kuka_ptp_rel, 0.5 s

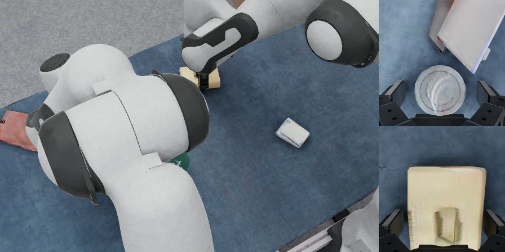R joints 6 36 5 -110 -5 146 81, 611 -132 12, -1 0 -100, -93 37 1, 85. L joints -11 28 8 -122 -14 134 123, 504 209 17, -26 -9 -96, -34 94 0, 78. Camera -75 298 1075, 45 -26 -86, -50 -87 0

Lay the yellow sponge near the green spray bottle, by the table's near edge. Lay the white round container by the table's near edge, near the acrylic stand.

R: PTP_REL {A1 -0.16, A2 -0.06, A3 0.13, A4 -0.12, A5 0.15, A6 0.22, A7 0.06}
R: GRIP(28.1)
L: PTP_REL {A1 0.07, A2 -0.22, A3 -0.05, A4 0.03, A5 -0.05, A6 -0.06, A7 0.03}
L: GRIP(9.4)
